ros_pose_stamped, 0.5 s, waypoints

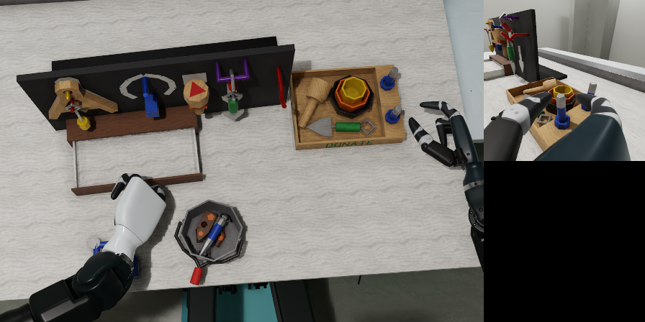R 573 -324 128, 65 76 -1, 76 -65 3, 29, tips -6 69 200, 0 114 198, -12 80 139, -35 88 135, -57 99 133. L 464 205 46, 46 25 -85, 73 -66 20, 19, tips -15 88 186, -7 160 172, 5 111 123, 28 117 119, 51 127 115. Camera 150 28 1231, 30 -2 -95, -6 -100 0
right_pose: {position: {x: 0.5729, y: -0.3241, z: 0.1281}, orientation: {x: -0.641, y: -0.306, z: -0.644, w: 0.285}}
right_gripper: {position: 0.0286}
right_thumb: {thumb_x: -0.0064, thumb_y: 0.0687, thumb_z: 0.2000}
right_index: {index_x: 0.0002, index_y: 0.1142, index_z: 0.1976}
right_middle: {middle_x: -0.0120, middle_y: 0.0803, middle_z: 0.1387}
right_ring: {ring_x: -0.0350, ring_y: 0.0884, ring_z: 0.1347}
right_little: {little_x: -0.0572, little_y: 0.0993, little_z: 0.1335}
left_pose: {position: {x: 0.4636, y: 0.2048, z: 0.0457}, orientation: {x: -0.868, y: -0.414, z: -0.274, w: 0.013}}
left_gripper: {position: 0.0186}
left_thumb: {thumb_x: -0.0152, thumb_y: 0.0878, thumb_z: 0.1858}
left_index: {index_x: -0.0069, index_y: 0.1597, index_z: 0.1724}
left_middle: {middle_x: 0.0049, middle_y: 0.1109, middle_z: 0.1232}
left_ring: {ring_x: 0.0280, ring_y: 0.1169, ring_z: 0.1186}
left_little: {little_x: 0.0512, little_y: 0.1271, little_z: 0.1149}

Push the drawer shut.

right_pose: {position: {x: 0.5729, y: -0.3241, z: 0.1281}, orientation: {x: -0.640, y: -0.305, z: -0.644, w: 0.285}}
right_gripper: {position: 0.0342}
right_thumb: {thumb_x: -0.0064, thumb_y: 0.0689, thumb_z: 0.1999}
right_index: {index_x: 0.0002, index_y: 0.1135, index_z: 0.1974}
right_ring: {ring_x: -0.0349, ring_y: 0.0884, ring_z: 0.1346}
left_pose: {position: {x: 0.5364, y: 0.2103, z: 0.0447}, orientation: {x: -0.869, y: -0.413, z: -0.271, w: 0.019}}
left_gripper: {position: 0.0000}
